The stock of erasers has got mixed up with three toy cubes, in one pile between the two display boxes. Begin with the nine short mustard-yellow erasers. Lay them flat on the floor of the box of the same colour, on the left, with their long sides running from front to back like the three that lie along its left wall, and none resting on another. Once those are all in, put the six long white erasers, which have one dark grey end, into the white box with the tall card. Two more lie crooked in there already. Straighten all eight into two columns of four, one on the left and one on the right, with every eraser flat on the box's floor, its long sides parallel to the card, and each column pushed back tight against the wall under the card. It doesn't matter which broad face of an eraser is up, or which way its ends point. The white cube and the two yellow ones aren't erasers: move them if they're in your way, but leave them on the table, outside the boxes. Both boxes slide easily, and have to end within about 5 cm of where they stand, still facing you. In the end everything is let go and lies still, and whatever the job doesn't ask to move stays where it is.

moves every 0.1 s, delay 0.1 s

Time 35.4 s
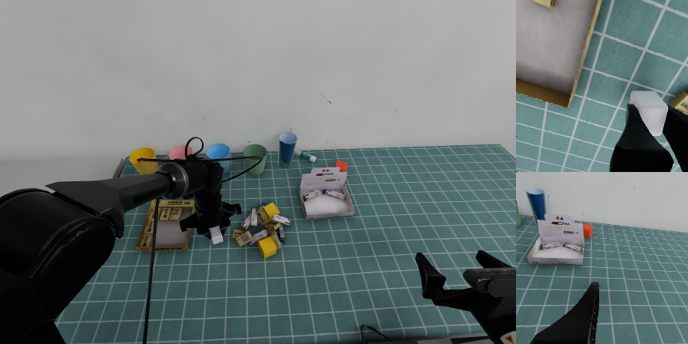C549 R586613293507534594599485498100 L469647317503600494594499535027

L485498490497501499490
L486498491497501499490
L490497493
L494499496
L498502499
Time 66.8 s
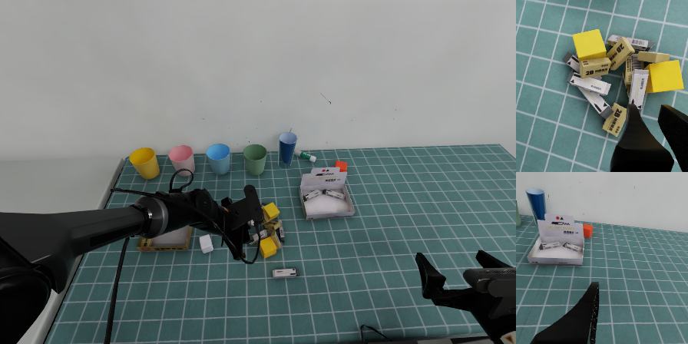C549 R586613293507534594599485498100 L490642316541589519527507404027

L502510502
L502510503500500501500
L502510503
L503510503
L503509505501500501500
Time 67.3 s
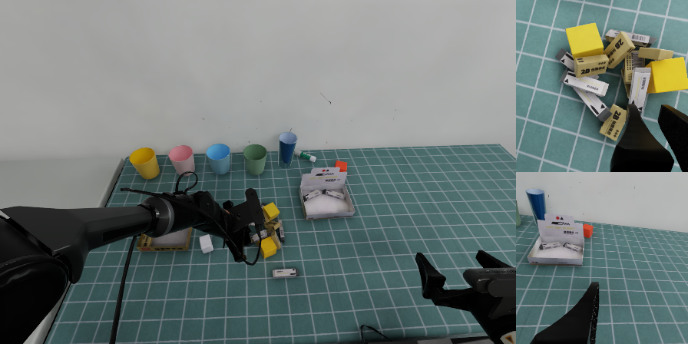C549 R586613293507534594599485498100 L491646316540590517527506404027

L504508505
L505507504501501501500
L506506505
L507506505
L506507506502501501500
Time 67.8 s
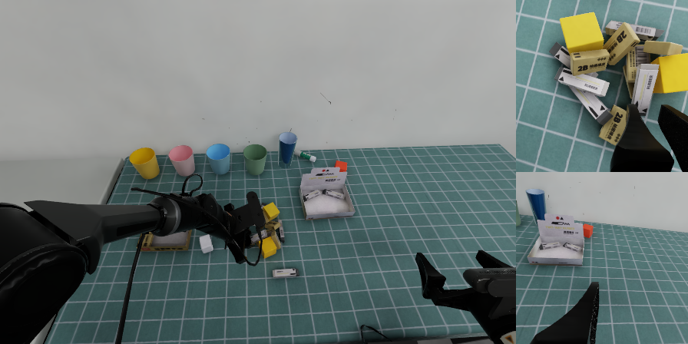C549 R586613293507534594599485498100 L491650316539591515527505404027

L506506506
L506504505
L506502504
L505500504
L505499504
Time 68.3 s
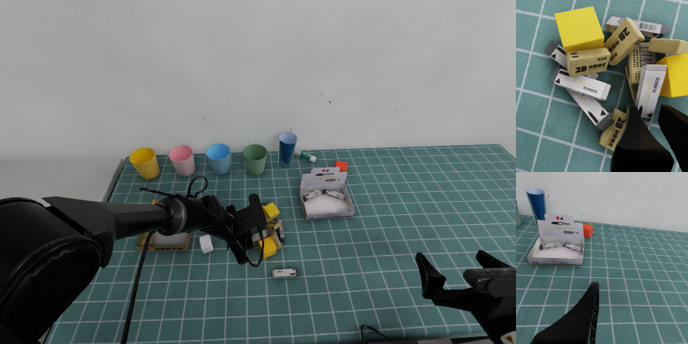C549 R586613293507534594599485498100 L491653317538591515527505404027

L505498504
L505498504
L504498504
L503499502
L502499501
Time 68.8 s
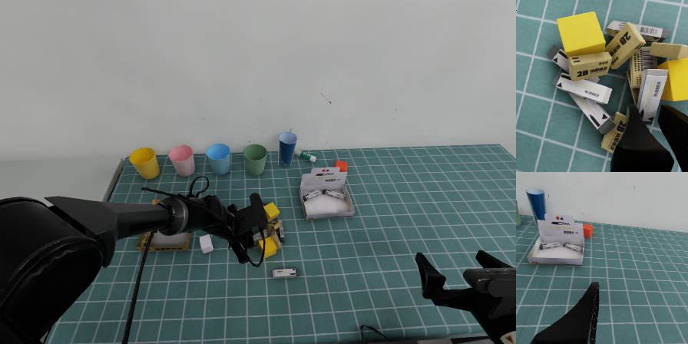C549 R586613293507534594599485498100 L492652318538591516527506404027

hold
hold
hold
hold
L500500500499500500482
L500500500499500500482
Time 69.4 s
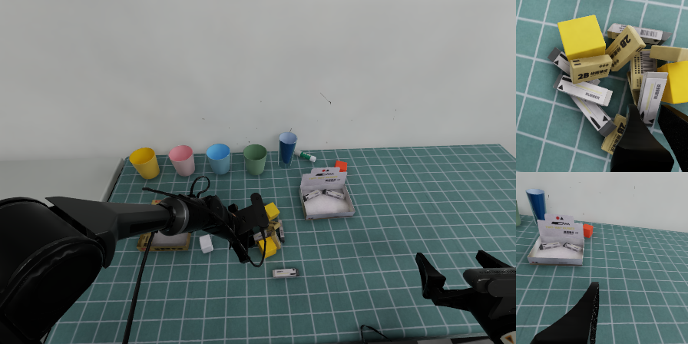C549 R586613293507534594599485498100 L493652318538591517526507404017

L500500500500500500492
L499501499499500500495
L499501499499500500495
L499501499499500500495
L496490496499500501504
L493479494499501503500
L491477490497503510500
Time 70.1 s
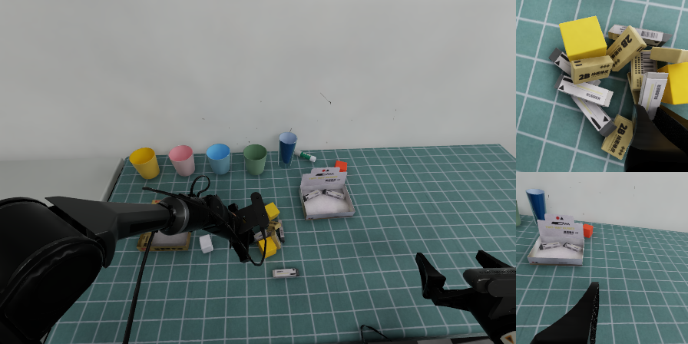C549 R586613293507534594599485498100 L492651317538591516527506404014

L491478489496505516500
L491484486495506521500
L490488483495506523500
L489491483495506522500
L488494483495506522500
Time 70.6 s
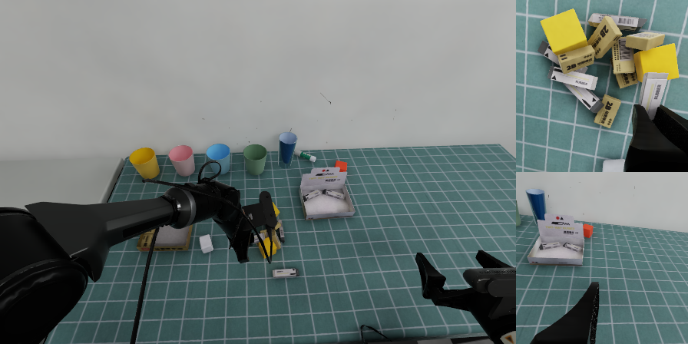C549 R586613293507534594599485498100 L489644312517598507517504402014

L488499483494506522500
L488502483494506522500
L488510482496504516500
L489515483498502509500
L491517485499501504500
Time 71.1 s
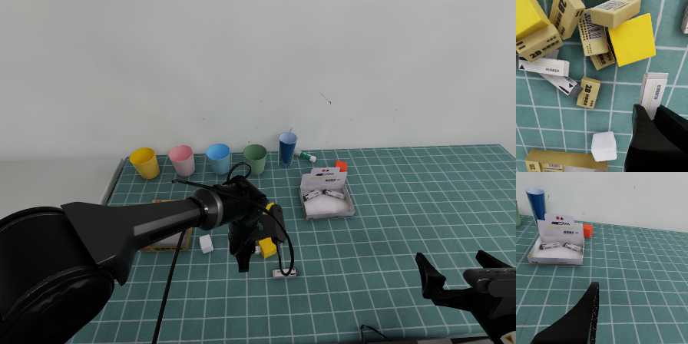C549 R586613293507534594599485498100 L485644305490600499509499400014

L493516488
L496515492
L498513495
L499512497
L499511497
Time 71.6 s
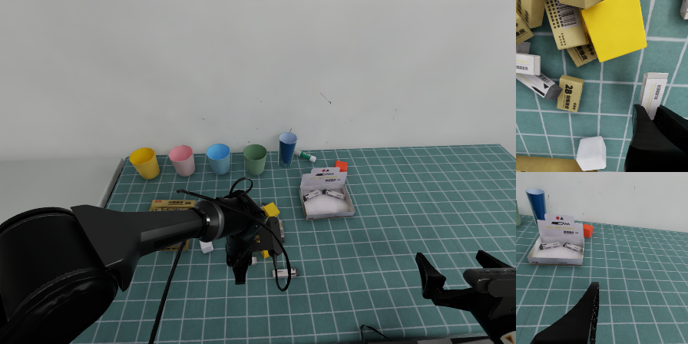C549 R586613293507534594599485498100 L483649301489599498509499400014

L498511497
L498511497
L498511498
L498508498
L498505498
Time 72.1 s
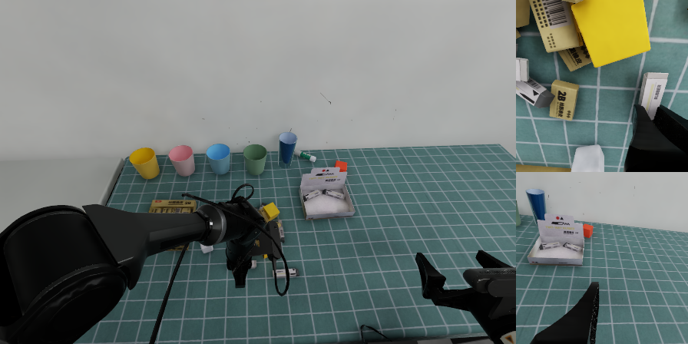C549 R586613293507534594599485498100 L483653301489599498509499400014

L498503498
L499502499
L499502499
L499501499
hold
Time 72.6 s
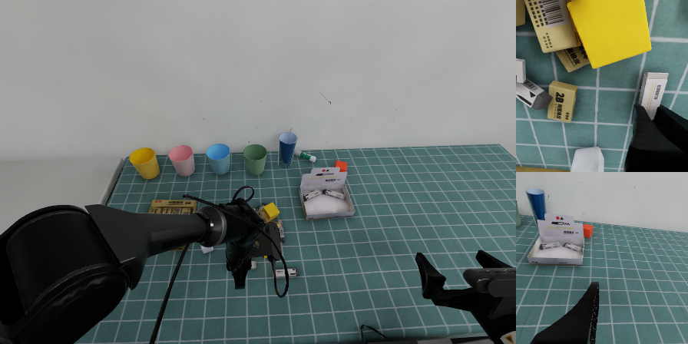C549 R586613293507534594599485498100 L483654301489599498508499400014

hold
hold
hold
L500500500500500500514
L500500499500500501513
L501488500500500501508
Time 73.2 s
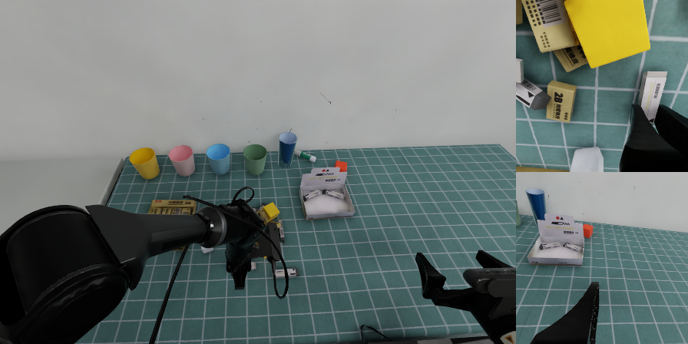C549 R586613293507534594599485498100 L483654301489599498508499400022

L502477502
L510473515504493499500
L518473527507487497500
L517480526507487497500
L517484528507486497500
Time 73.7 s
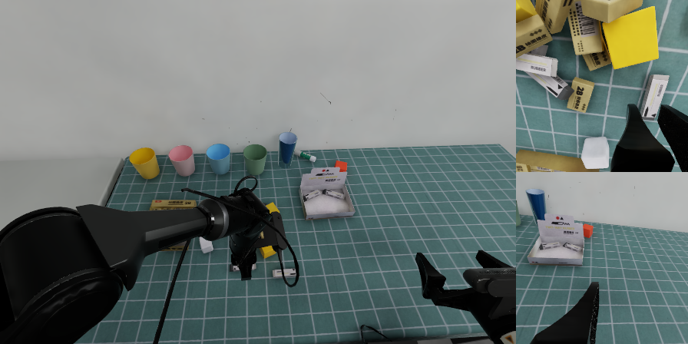C549 R586613293507534594599485498100 L487646306491600504518505402026

L518487531507485498500
L517489529506486498500
L517488531507485498500
L518487533507484498500
L516488529507486498500
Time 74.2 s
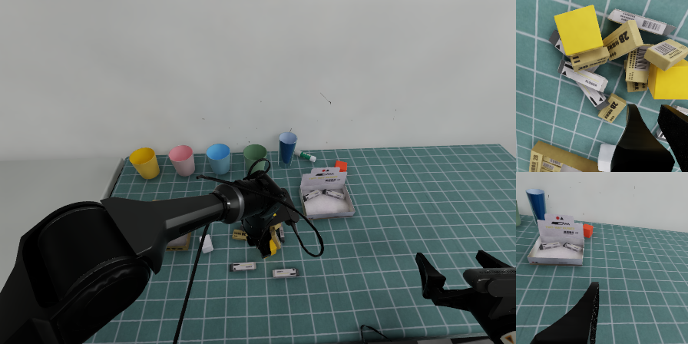C549 R586613293507534594599485498100 L494643317492599510534512407026

L516488529507486498500
L515488527506487498500
L515488526506487498500
L511490520505490498500
L509491516503493499500
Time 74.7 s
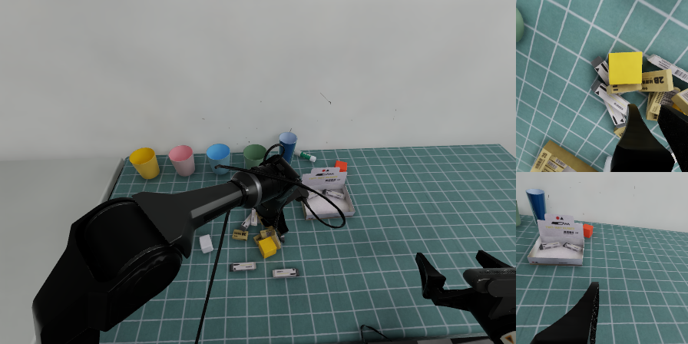C549 R586613293507534594599485498100 L500640328493598518551519416026

L508492514502496499500
L507492513
L505493511
L504493510501498500500
L503493509
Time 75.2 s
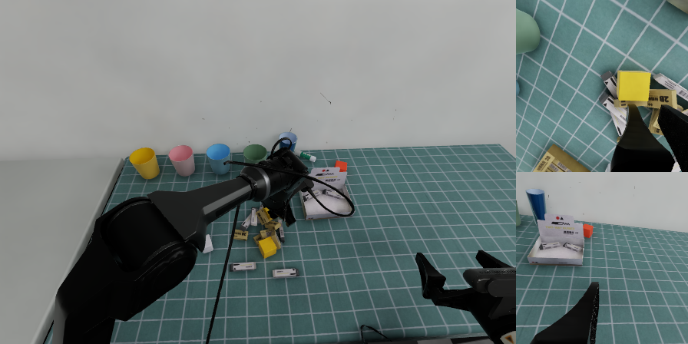C549 R586613293507534594599485498100 L504639332493598520555521419026

L503494510
L502494510
L500494507
L499495505
L498495504
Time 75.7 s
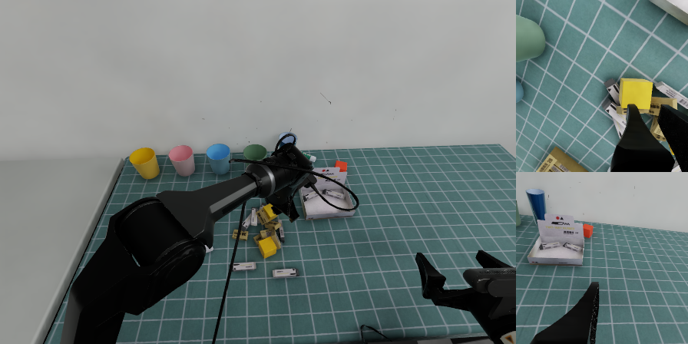C549 R586613293507534594599485498100 L506638335492598521556521420026

L498496504
L498496503
L498496503
L498496503
L499498502
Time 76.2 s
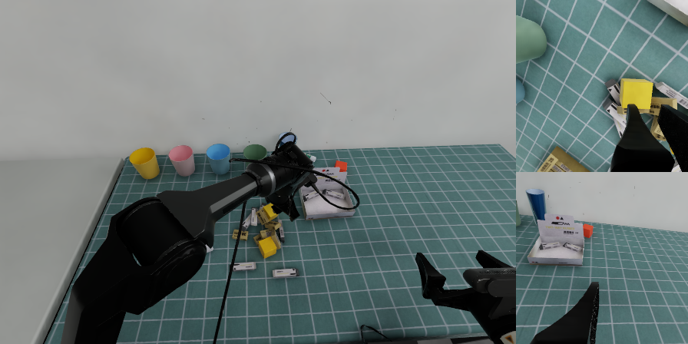C549 R586613293507534594599485498100 L506637335492598521556522420026

hold
hold
hold
hold
L500508501500500500522
L500515502500500501522
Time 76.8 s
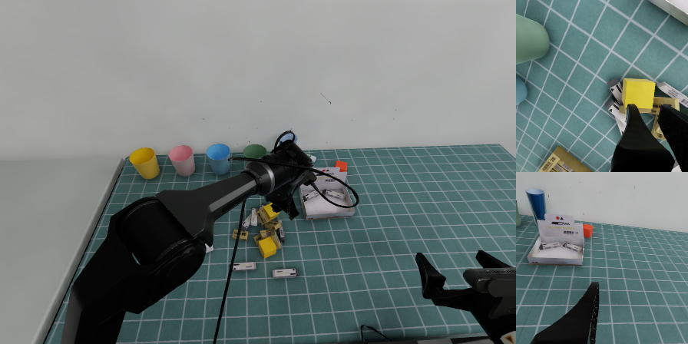C549 R586613293507534594599485498100 L505637336492597521556522420032

L499519503500501501511
L499520503
L499517504
L500514504
L500512503
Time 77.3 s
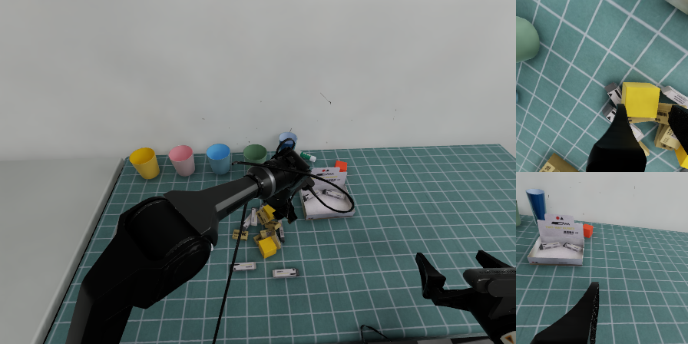C549 R586613293507534594599485498100 L505643336492598520555521419048

L499511503501501501500
L499511503
L498511503
L499508502
L499505502
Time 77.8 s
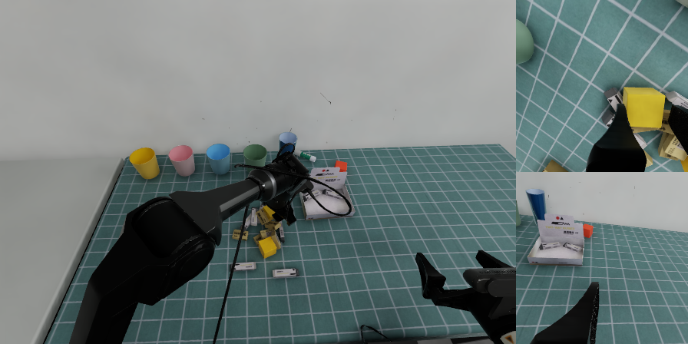C549 R586613293507534594599485498100 L505646337491598520554521419048

L499504501
L499503501
L499503501
L499503501
L499502501
hold
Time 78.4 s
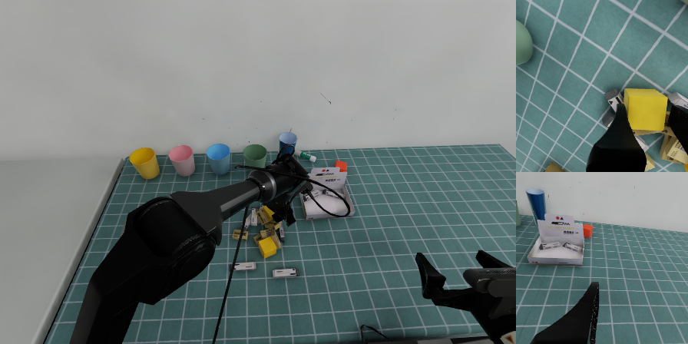C549 R586613293507534594599485498100 L505647337491597520554522419048

hold
hold
hold
L500500500500501500478
L500500500501501500478
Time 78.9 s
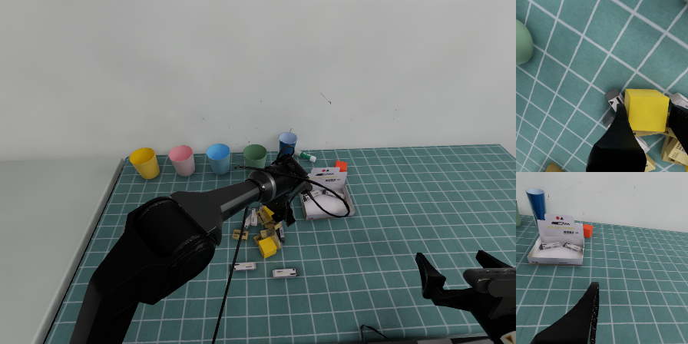C549 R586613293507534594599485498100 L505647337491597521554522419043

L500500500501501500489
L500500499500500500490
L500500499500500500490
L500499499500500500490
L500489505
L499479512
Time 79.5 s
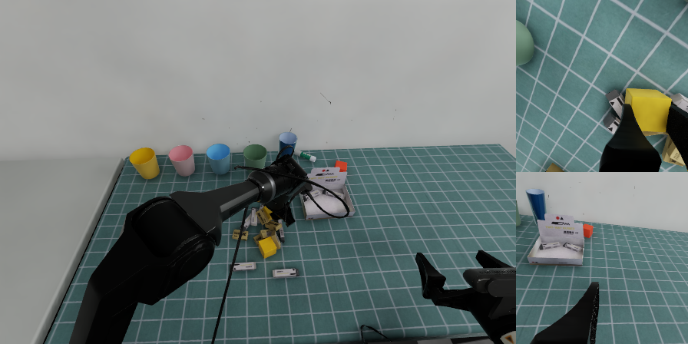C549 R586613293507534594599485498100 L505647338491597521554523419037

L500469515501500500490
L499465515502500499490
L497470510501500498490
L495476506501501497490
L481482504498501496490
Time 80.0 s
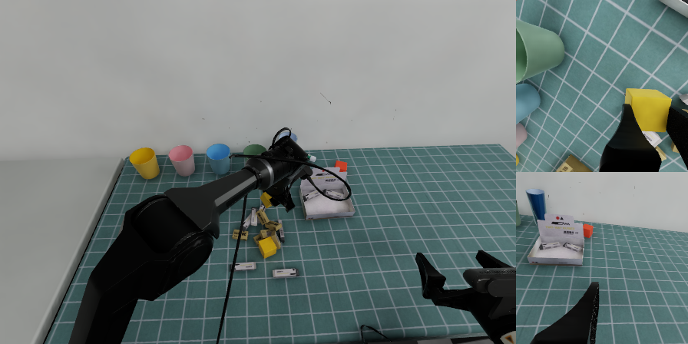C549 R586613293507534594599485498100 L504638343491597524554525420037

L469487503496500495490
L461493503494500494490
L471495503495501495490
L472496502497501494490
L470496502498502493490
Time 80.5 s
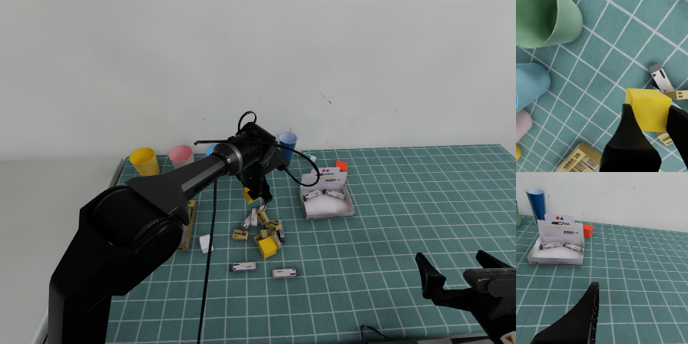C549 R586613293507534594599485498100 L489635345495598517556517419036

L465496502498501492490
L474495504498501493490
L473496504499501493490
L471497503498501492490
L467498502498502491490
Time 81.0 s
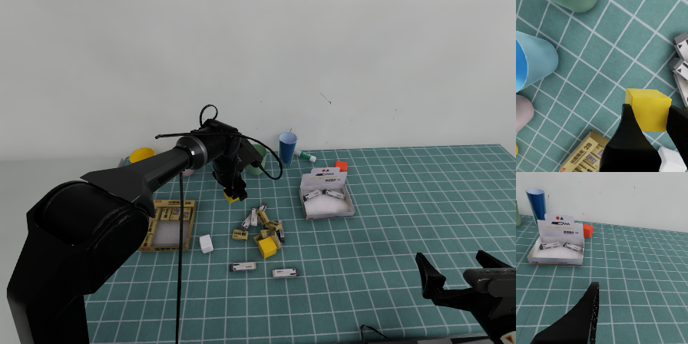C549 R586613293507534594599485498100 L476636345502599514558510419036

L476497503499501493490
L486502503500501494490
L494508502500501494490
L499515502499501494490
L501517502499501495490
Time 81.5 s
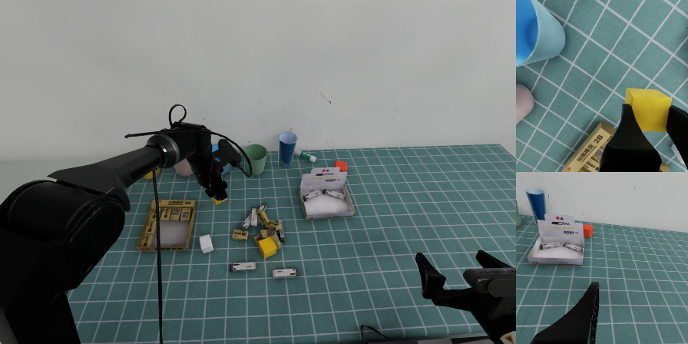C549 R586613293507534594599485498100 L466638345510599511558504419036

L503518502500501496490
L504516501500501496490
L504513501500501497490
L504510502
L504509502500500497490
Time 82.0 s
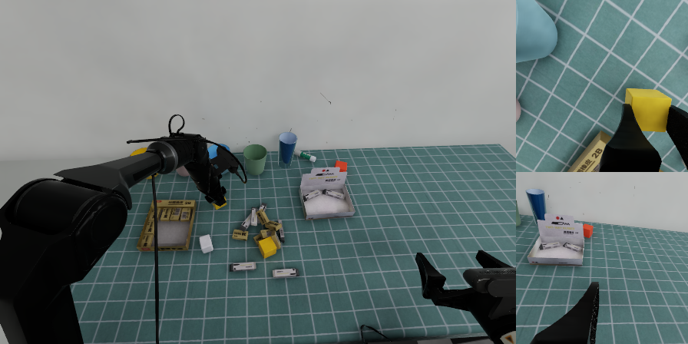C549 R586613293507534594599485498100 L466644345513599511558501418036

L503509501
L503509501
L503508501
L503505501
L503502501
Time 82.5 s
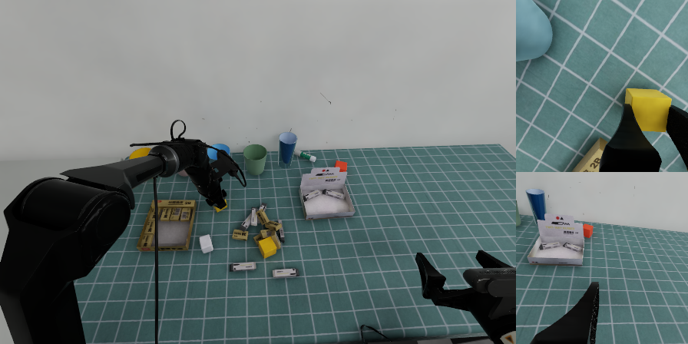C549 R586613293507534594599485498100 L466648345514598511558500418036

L503501501
L503500501
L503500501
L503500501
L502500501
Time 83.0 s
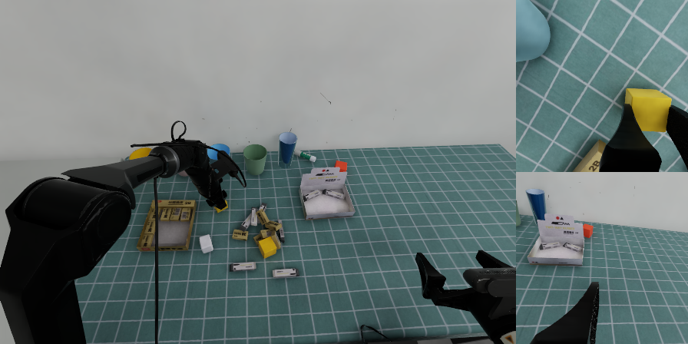C549 R586613293507534594599485498100 L467648345515598510558500418036

hold
hold
hold
hold
L500499501499500500514
L500498501499500500509
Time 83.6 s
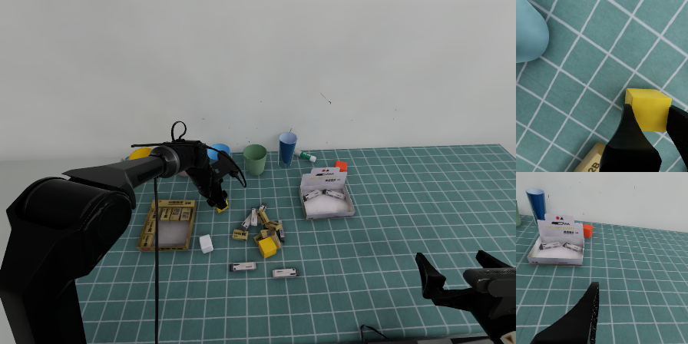C549 R586613293507534594599485498100 L467649345516598510558499418038

L499487498499500500505
L499477494
L509477484498502502500
L520480476498504504500
L518489480498503504500
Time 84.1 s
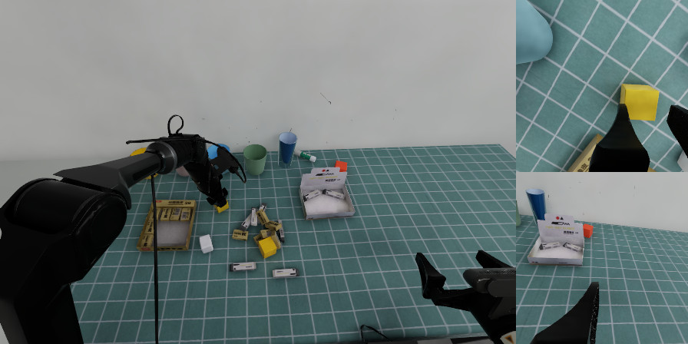C549 R586613293507534594599485498100 L468644344516598510557499418045

L521495475497504505500
L522497470496504506500
L527497465496505507500
L522497471497505506500
L521497472497504506500
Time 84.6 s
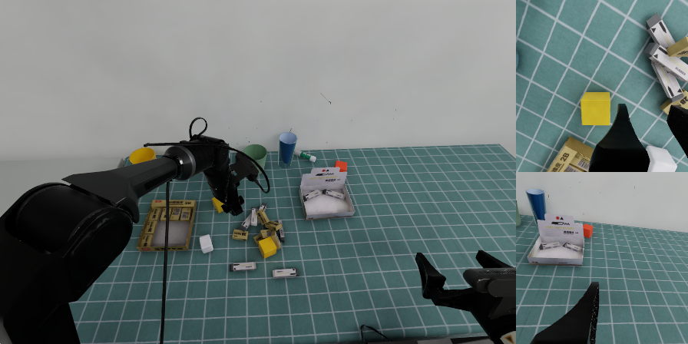C549 R586613293507534594599485498100 L480641334511599506551499414045

L522497470497504506500
L527496466497505507500
L520497472497504506500
L520496473497504506500
L519495475498503505500
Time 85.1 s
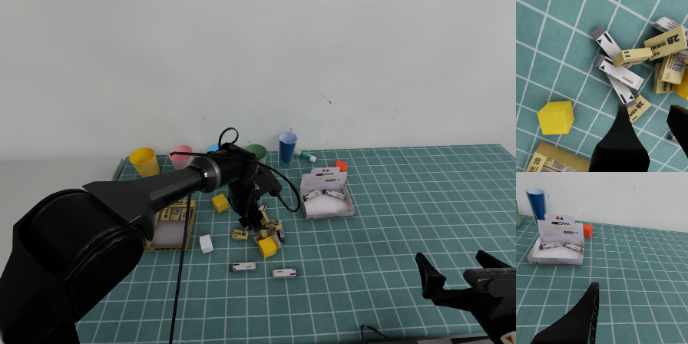C549 R586613293507534594599485498100 L489640325505600502546499411045

L520495476498503505500
L518496479499503505500
L514497483499503504500
L508499488499502504500
L506499490499501503500
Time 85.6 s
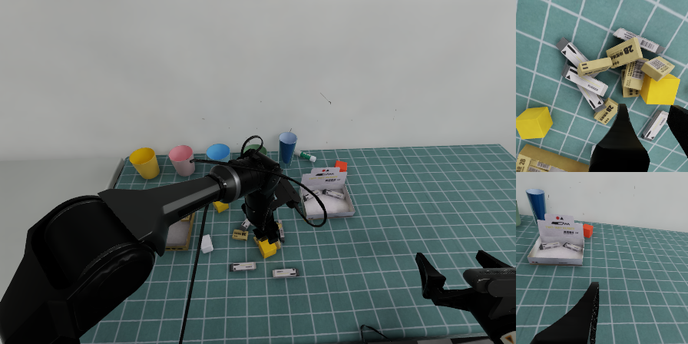C549 R586613293507534594599485498100 L498639316501600499542498409045

L505499491
L506499491
L506499492
L506499492
L505499492
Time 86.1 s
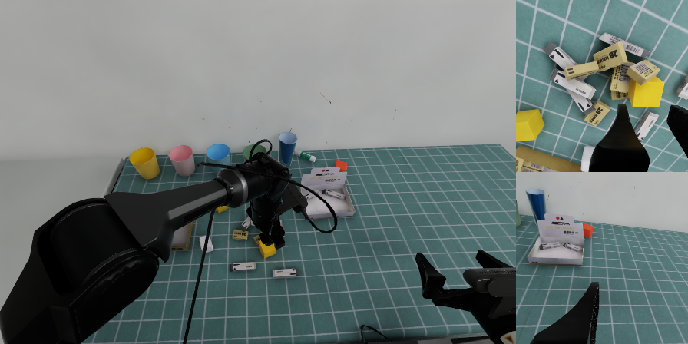C549 R586613293507534594599485498100 L500638314501600498542498409045

L505500493
L502500495
L500500497
L499500498
L499500498
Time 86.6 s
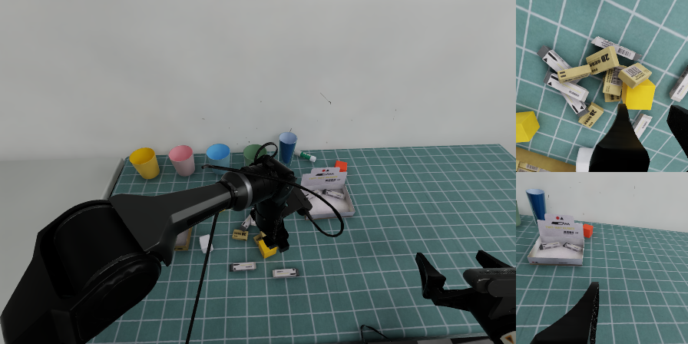C549 R586613293507534594599485498100 L502638312501600498542498409045

L499500498
L499500498
hold
hold
hold
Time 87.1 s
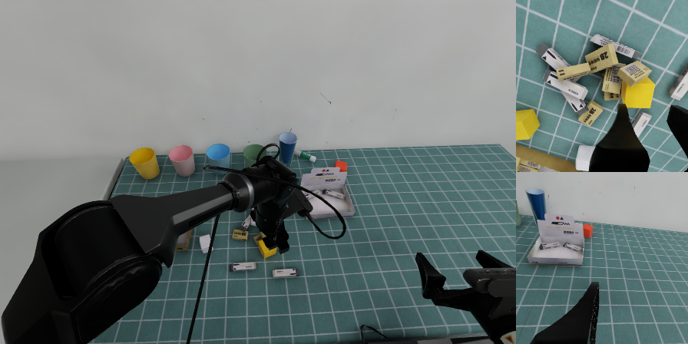C549 R586613293507534594599485498100 L502638312499600498542499409045

hold
L500503500502500499510
L500506500504500499510
L500509499505500498505
L501508500507501497500
